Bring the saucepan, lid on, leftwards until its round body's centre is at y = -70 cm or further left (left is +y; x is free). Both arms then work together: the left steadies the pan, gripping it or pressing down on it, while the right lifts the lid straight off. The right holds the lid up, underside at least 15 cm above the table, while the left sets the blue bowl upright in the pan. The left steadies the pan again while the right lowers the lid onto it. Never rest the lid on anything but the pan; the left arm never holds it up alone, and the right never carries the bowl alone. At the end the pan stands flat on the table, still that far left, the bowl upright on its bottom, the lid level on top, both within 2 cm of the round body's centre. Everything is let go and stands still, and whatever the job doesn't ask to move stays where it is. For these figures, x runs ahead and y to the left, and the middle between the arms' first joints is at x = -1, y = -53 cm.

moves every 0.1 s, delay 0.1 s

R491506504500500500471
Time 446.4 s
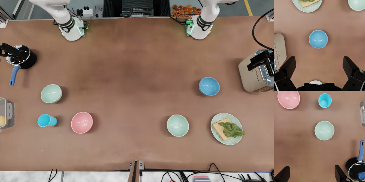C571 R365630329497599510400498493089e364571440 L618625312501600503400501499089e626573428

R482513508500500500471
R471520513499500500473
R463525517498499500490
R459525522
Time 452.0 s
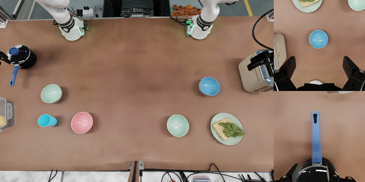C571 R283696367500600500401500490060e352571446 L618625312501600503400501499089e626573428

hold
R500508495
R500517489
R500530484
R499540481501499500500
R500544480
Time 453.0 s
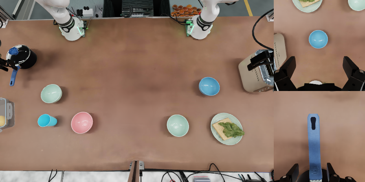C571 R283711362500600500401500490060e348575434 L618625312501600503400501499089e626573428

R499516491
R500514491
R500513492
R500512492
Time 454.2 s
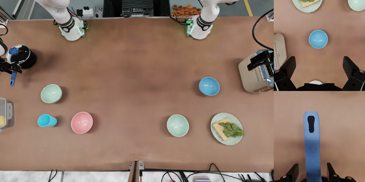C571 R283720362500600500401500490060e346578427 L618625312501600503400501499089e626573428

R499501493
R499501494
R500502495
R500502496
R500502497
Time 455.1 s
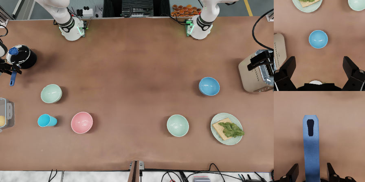C571 R283720360500600500401500489060e346578426 L618625312501600503400501499089e626573428

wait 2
R500500499501500500460
R500500500501500500460
R501499500501500500460
R501499501501500500460
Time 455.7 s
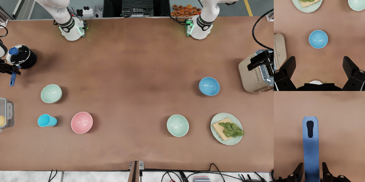C571 R283720360500600500401500489035e346578426 L618625312501600503400501499089e626573428

R501499501501500500472
R501499501501500500472
R501499501501500500472
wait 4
R502490501
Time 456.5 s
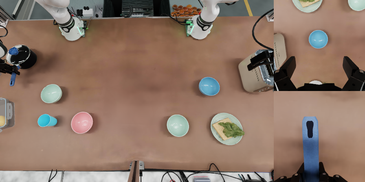C571 R283720360500600500401500489028e346578426 L618625312501600503400501499089e626573428

R502481502
R511482505500497500490
R519483508499494501490
R532484512498491501490
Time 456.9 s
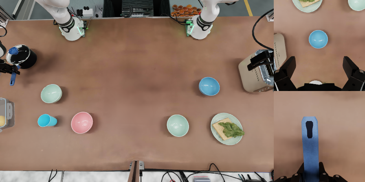C571 R284719360501600502401501488029e346578426 L618625312501600503400501499089e626573428

R544485516498488501490
R544486515497489501490
R547487517496489501490
R548488518496489501490
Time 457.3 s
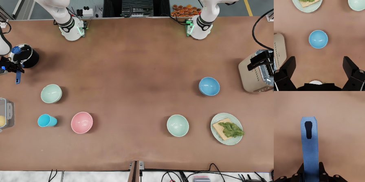C571 R293718362501600504402502478029e349576431 L618625312501600503400501499089e626573428

R550489519496488501490
R541490516496491501490
R542490514496491501490
R544490514496492502490
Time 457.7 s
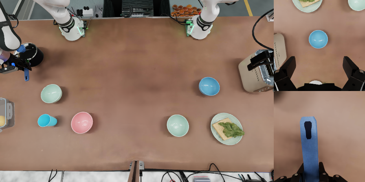C571 R306718366502600504405503468029e352573438 L618625312501600503400501499089e626573428

R548491514496491502490
R541491511495494502490
R543491510495494501490
R544491510495494501490
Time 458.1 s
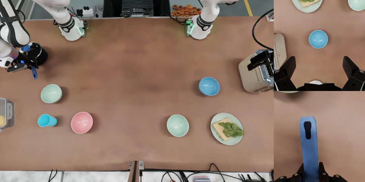C571 R317718369501600504409503460029e355571443 L618625312501600503400501499089e626573428

R549491510495493501490
R541491508495495502490
R542491507495495502490
R544491506495496501490
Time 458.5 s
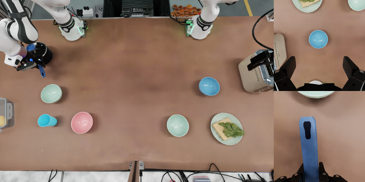C571 R331718371501600505412503453029e358570448 L618625312501600503400501499089e626573428

R548491506495495501490
R539491505495496501490
R541491504495497501490
R543491502494497501490
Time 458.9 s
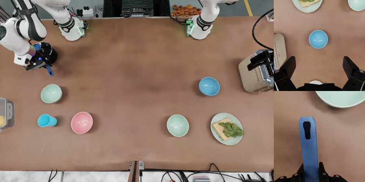C571 R342718372501600505414503449029e361570451 L618625312501600503400501499089e626573428

R548492502494497500490
R541492501494497500490
R542492501495498499490
R544492499495499499490
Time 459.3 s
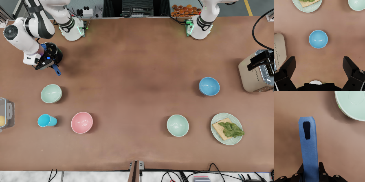C571 R353717372499600505417502445029e363569453 L618625312501600503400501499089e626573428

R550492498495499499490
R542492499495500498490
R544492497495500498490
R544492496495500498490
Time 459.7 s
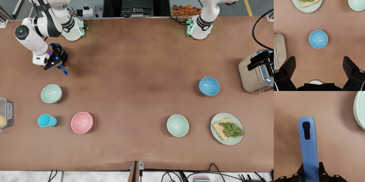C571 R365717371498600505419501442029e365569453 L618625312501600503400501499089e626573428

R549492494495500498490
R541492493495500497490
R543492491495501497490
R544493489496501497490
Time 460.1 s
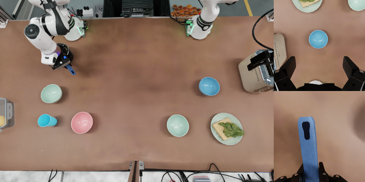C571 R378717371498600503420500440029e367569453 L618625312501600503400501499089e626573428

R549495487496501498490
R542496488497501498490
R545498487498501498490
R546499486498501497490
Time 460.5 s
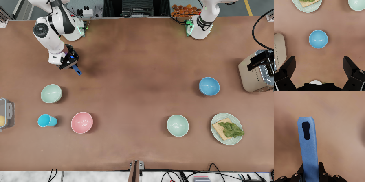C571 R388716369498600501421499439029e368570452 L618625312501600503400501499089e626573428

R550499485499501497490
R542500488499501497490
R544500487
R546499487
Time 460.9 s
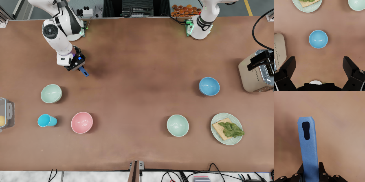C571 R400716366498600501422499438029e371570447 L618625312501600503400501499089e626573428

R550498485499501498490
R542498487
R543499486
R542499485
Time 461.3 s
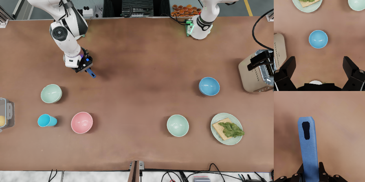C571 R412716363499600501422500438029e373571442 L618625312501600503400501499089e626573428

R546499483
R538499485
R540499484498499500490
R541499483
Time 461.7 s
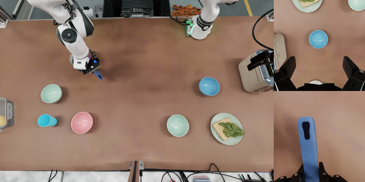C571 R425716360500600502422501438029e377574435 L618625312501600503400501499089e626573428

R546498481
R538498483
R540499483
R542499482499499500490
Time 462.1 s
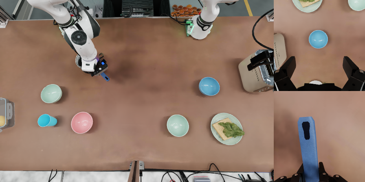C571 R435716357500600501422501437029e379576430 L618625312501600503400501499089e626573428

R546499480
R540499483
R541500482
R543501482498499500490
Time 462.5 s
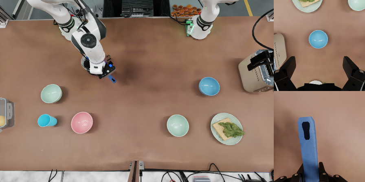C571 R446716353500600502423501436029e383579424 L618625312501600503400501499089e626573428

R547500480
R540500483
R542501482498499500490
R544501481498498500490
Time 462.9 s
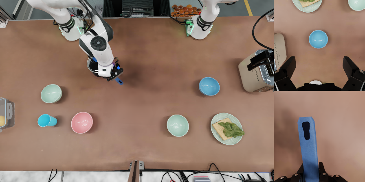C571 R457716350500600502424501435029e388584419 L618625312501600503400501499089e626573428

R549501480497498500490
R541500482497498499490
R543501482498498499490
R544501481
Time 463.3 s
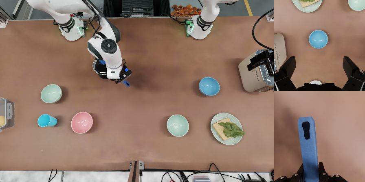C571 R469716346500600502425501433029e393589414 L618625312501600503400501499089e626573428

R546501480498498500490
R542501482497498500490
R539501483497498500490
R533501485497498500490
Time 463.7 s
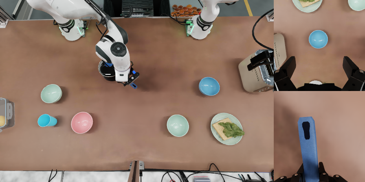C571 R479717342500600503427502432029e398595409 L618625312501600503400501499089e626573428

R529500486497499500490
R525500487497499500490
R521500488497499500490
R517502490497499500490
